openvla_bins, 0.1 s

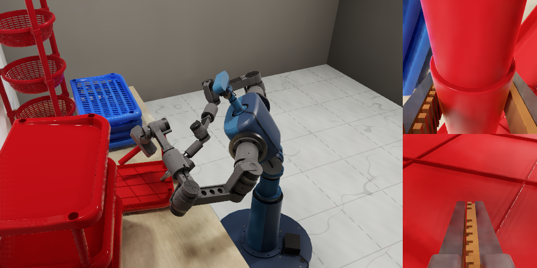R -182 213 1792, -69 66 -31, -68 -42 60, 0. L -279 57 1772, -22 21 95, 62 79 -3, 28. Base. Camera 1232, 0 -83 -56

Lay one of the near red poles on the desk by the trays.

128 128 128 128 128 128 1 122 128 145 122 125 139 0 128 128 128
